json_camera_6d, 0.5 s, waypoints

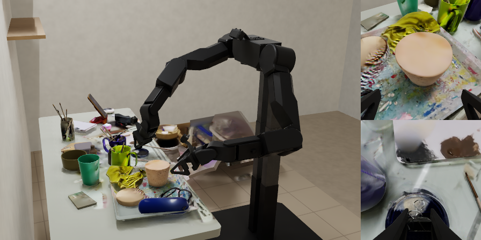R -204 123 1971, -41 65 64, 69 -23 68, 26. L -14 184 1634, -84 39 38, 26 -32 91, 99. Camera 833, 0 -94 -34
{"right": {"position": [-0.204, 0.123, 1.971], "rotation": [-0.593, -0.720, 0.360, 0.694, -0.230, 0.682], "gripper": 0.026}, "left": {"position": [-0.014, 0.184, 1.634], "rotation": [-0.479, -0.863, -0.161, 0.263, -0.316, 0.912], "gripper": 0.099}}

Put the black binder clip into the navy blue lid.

{"right": {"position": [-0.196, 0.139, 1.972], "rotation": [-0.600, -0.721, 0.346, 0.685, -0.240, 0.688], "gripper": 0.000}, "left": {"position": [-0.014, 0.184, 1.634], "rotation": [-0.479, -0.863, -0.160, 0.263, -0.315, 0.912], "gripper": 0.100}}
